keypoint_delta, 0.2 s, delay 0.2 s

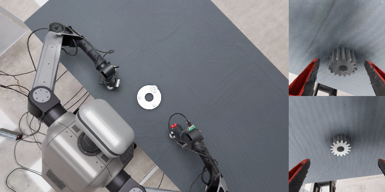R 173 1228 -166, -18 98 -10, 47 -1 -88, 99. L -185 1278 109, -5 98 -20, 98 1 -20, 69. Camera 1303, 1 100 4, 100 -1 0

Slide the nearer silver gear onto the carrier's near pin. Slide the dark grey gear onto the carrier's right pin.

R498512500499500500500500501 L499501499505499497496500499
